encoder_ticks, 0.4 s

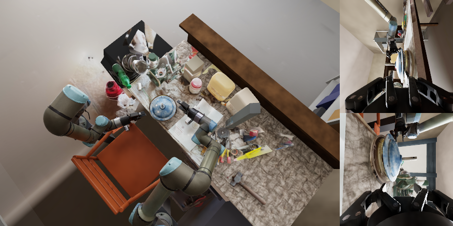R joints 100 -37 81 -152 -16 18, 660 36 99, -9 96 -26, -2 25 97, 88. L joints 12 -63 148 -90 37 94, 425 165 71, 91 -42 5, 4 -3 -100, 37. Camera 319 -220 1381, 19 19 -96, 72 -70 0
3183,1631,2968,323,1866,2255,88,2190,1326,3734,1021,2472,3118,37

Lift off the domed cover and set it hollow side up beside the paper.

3201,1649,2961,256,1859,2314,88,2223,1363,3701,1019,2505,3115,16
